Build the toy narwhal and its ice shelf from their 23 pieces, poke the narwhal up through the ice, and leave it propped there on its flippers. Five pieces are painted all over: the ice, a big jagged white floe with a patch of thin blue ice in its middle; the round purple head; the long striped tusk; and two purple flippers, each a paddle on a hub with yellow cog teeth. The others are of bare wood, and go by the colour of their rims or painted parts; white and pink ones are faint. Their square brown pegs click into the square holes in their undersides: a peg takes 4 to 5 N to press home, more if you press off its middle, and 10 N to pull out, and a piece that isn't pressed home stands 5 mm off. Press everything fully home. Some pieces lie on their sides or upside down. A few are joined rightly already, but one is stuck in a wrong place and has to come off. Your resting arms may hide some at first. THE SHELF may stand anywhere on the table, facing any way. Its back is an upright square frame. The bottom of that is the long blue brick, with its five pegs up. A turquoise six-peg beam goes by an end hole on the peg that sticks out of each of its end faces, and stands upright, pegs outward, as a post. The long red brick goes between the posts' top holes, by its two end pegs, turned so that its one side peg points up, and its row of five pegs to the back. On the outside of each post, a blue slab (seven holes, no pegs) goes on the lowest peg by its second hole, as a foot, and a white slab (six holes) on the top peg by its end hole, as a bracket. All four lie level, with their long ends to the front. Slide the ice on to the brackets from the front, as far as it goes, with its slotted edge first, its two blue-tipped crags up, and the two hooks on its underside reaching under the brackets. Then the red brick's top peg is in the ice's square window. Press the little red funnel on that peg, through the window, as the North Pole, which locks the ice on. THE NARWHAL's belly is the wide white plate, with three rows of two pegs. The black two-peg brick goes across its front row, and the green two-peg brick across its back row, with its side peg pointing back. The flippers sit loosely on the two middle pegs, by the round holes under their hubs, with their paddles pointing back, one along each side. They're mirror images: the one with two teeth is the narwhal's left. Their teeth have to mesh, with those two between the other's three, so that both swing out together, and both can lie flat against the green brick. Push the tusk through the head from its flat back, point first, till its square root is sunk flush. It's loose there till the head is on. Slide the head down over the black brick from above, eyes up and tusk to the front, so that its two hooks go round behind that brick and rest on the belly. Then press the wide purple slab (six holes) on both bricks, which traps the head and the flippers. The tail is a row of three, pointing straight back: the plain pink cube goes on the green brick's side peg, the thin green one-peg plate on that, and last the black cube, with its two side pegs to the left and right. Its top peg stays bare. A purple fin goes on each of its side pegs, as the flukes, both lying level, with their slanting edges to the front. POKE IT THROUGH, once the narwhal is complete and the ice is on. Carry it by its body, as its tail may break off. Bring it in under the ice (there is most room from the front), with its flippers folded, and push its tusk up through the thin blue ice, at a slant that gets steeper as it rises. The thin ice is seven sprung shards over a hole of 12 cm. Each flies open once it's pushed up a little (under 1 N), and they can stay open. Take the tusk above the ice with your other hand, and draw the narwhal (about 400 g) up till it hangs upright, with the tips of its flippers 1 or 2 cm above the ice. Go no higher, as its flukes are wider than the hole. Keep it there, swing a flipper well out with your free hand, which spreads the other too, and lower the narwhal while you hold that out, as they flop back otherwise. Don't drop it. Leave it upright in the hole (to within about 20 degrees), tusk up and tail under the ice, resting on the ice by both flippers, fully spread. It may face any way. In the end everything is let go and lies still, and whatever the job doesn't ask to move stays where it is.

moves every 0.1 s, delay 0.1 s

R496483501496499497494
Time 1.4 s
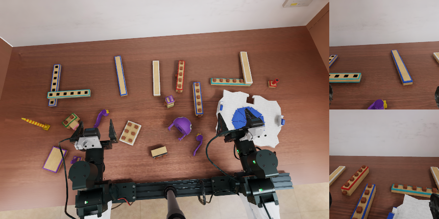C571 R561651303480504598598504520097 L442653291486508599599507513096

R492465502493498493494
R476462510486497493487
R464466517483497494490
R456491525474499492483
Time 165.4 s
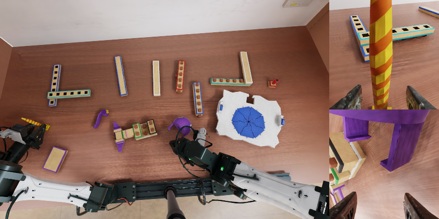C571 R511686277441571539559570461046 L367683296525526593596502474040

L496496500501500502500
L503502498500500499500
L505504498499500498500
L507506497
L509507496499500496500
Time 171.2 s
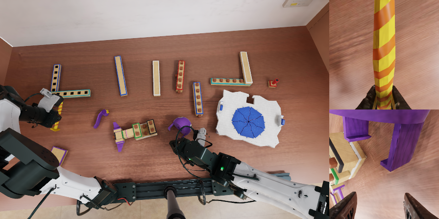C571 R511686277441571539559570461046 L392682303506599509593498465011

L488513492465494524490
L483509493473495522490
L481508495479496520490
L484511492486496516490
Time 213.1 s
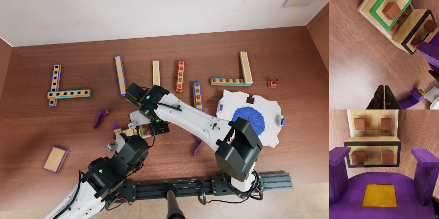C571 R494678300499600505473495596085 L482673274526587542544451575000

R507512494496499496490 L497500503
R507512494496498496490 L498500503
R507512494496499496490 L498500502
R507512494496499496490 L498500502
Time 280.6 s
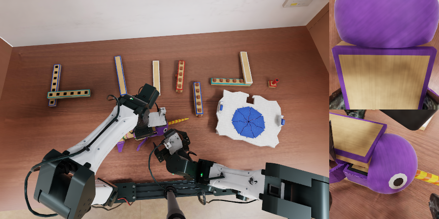C571 R501684285450549571582500558096 L481680293501600502528502404063

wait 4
L500501499
L500503499499500500490
L500505498498500501490
L500505498
L500504499
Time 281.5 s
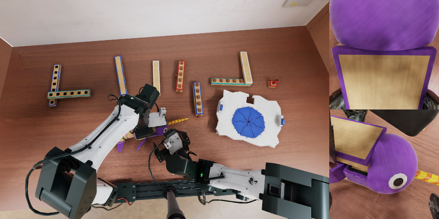C571 R501684285450549571582500558096 L481681293500600501528501404063

L500503499
L500503500
L500502500
hold
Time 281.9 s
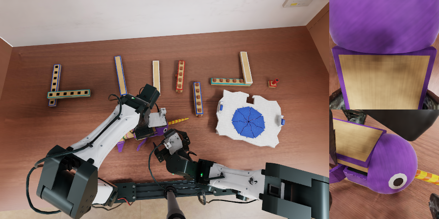C571 R501684285450549571582500558096 L481682293500600500527500404063

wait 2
L496511494498499503490
L492521489496498505490
L492519489496498505490
L489523485494498506490
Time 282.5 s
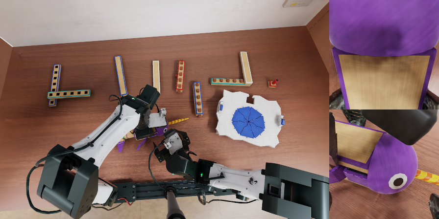C571 R501684285450549571582500558096 L481683293500600501528501404063

L486526481492498507490
L487524481491498507490
L487522482492498507490
L494510492496499503490
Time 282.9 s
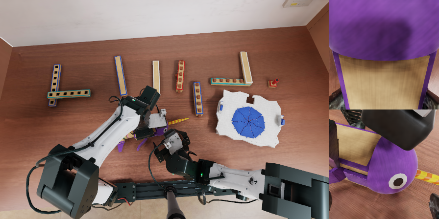C571 R501684285450549571582500558096 L481684293500600502528502404063

L501498501501500500490
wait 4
L500500500500500500516
L500500499500500500516
L500500499500500500514
hold
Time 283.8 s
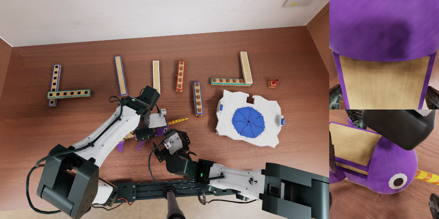C571 R501684285450549571582500558096 L481684293500600502528502404077

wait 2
L499476501501500500500
L500451503503500499500
L489457507506499498500
L478473509510498497500
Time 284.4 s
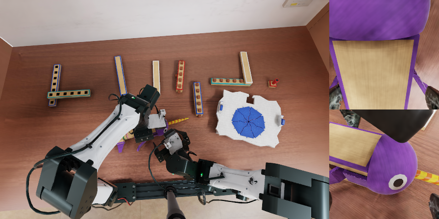C571 R501684285450549571582500558096 L480676292500600500527500404078

L472492503506498499500
L481504496500500501460
L495507496498503502460
L499507499499503501468
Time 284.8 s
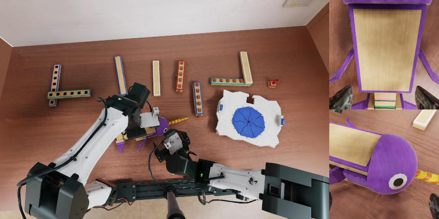C571 R501684285450549571582500558096 L475675291500600502528502404039

L498509500499501501487
L498512499499500501494
L498513499
L495518492496500503500
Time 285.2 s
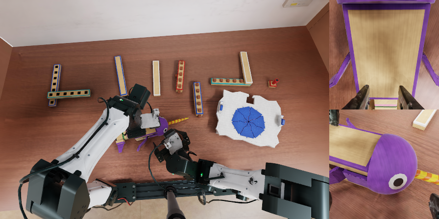C571 R501684285450549571582500558096 L475679291501600502527502404026

L492522485492500504500
L491522482490500505500
L489527478488500506500
L489527478488500506500
L490524481489500505500
L496507495497500502500
L501490508504500499500
L501480508505500499500
L502468510506500498500
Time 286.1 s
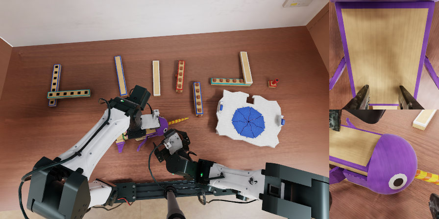C571 R501684285450549571582500558096 L475680291500600502527501404026

L516469515507500498500
L531475519508500497500
L539485517505499498500
L539493515502497499500
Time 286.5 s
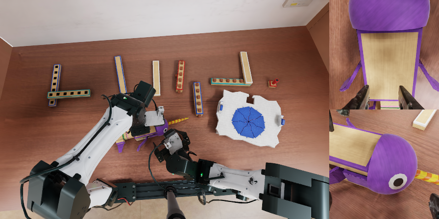C571 R501684285450549571582500558096 L483673294503600507523506403026

L520510508499493503500
L501523503498491506500
L492522501498491506500
L486524493495494508500
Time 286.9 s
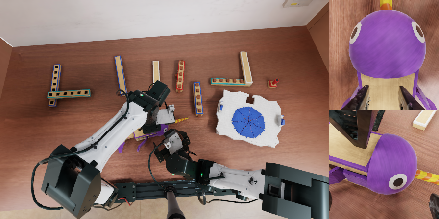C571 R501684285450549571582500558096 L488679295500600503527503404026

L484524488493496509500
L484526486492497509500
L482532482490497511500
L485531481489499509500
L489529481488501506500
L496508494496501501500
L504489507504500497500
L503480507504500497500
L504466509506500497500
L504471509505500497500
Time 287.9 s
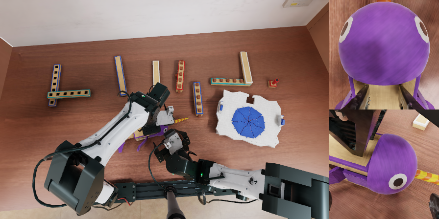C571 R501684285450549571582500558096 L487678294499600501527501404026

L504481508505500497500
L501493503502500499500
L499497501
L498500499500500500500
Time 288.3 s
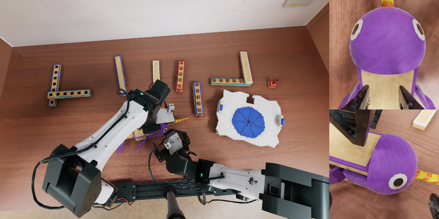C571 R501684285450549571582500558096 L488676296500600503527503404026

L497502498499500501500
L498502498
L498503499
L498504498499500501500
L498504499
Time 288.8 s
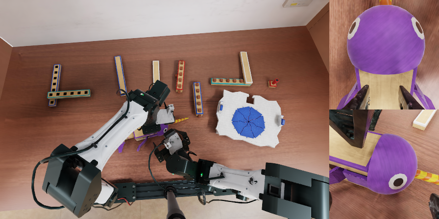C571 R501684285450549571582500558096 L488676295500600503527502404026

L498502500
L499502500
L499502500
L499502500
L498502500
L499502500
L499501500
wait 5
R494480506498501502500 L489484510503498499500
R488461512496502505500 L479468521506497497500
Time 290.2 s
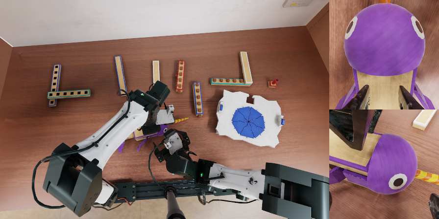C571 R501685285452552570582497558096 L487677295500600502527502404026

R484447523494504507493 L465471529505498498507
R486447532492506506493 L456478535505499498507
R491469541487507499490 L442485535503503506509
R491483546485508496493 L433487536501506514506
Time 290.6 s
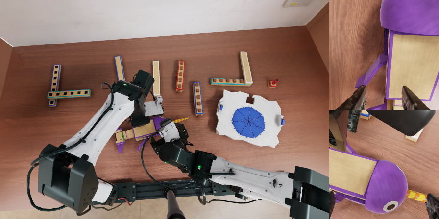C571 R499671294459559569586499552087 L473672303499600502532502405035

R489490551483508496490 L429490539500508520508
R489493552483508497493 L426492539499510524506
R488493554483509500491 L424492538499510525509
R487494554483510501494 L422492537498510526506
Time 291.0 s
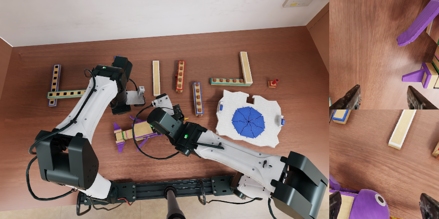C571 R496668312474575561591499541074 L452672314481598499526504404046

R489500553483511501491 L421491539499509527509
R489503554483512501493 L421492540499509528506
R490507553482514501491 L421492538498508527508
R490511554482515502494 L421492536497507527506
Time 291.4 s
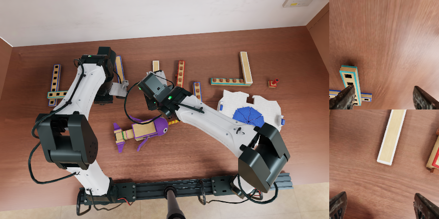C571 R493669329487587548596499529063 L430674325459591498518506402056

R491516548484515503500 L426493532497505520500
R492521543486514504500 L431494528498504514500
R495523530488513504500 L445497524500503507500
R496524522489511504500 L458501520500503503500
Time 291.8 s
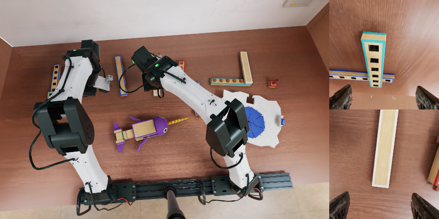C571 R490675343494594534599501514060 L409676334448585498514506401059

R498519512491509503500 L473503515500503502500
R499515509494507504500 L481503511
R501515502496505501500 L493505503498502501500
R502517498497503498500 L501507498496502501500
